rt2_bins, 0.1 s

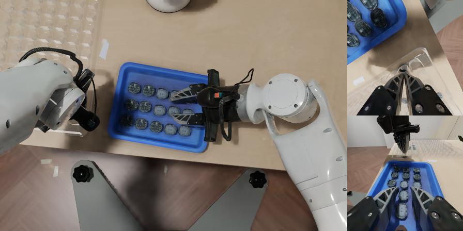R 463 5 42, 1 82 -57, 100 -2 0, 33. L 469 225 30, 14 7 -99, -80 60 -7, 0. Camera 296 19 869, 18 -1 -98, 5 -100 2

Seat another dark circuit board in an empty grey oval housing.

0 129 128 128 123 127 141 159 128 128 130 128 128 128 255
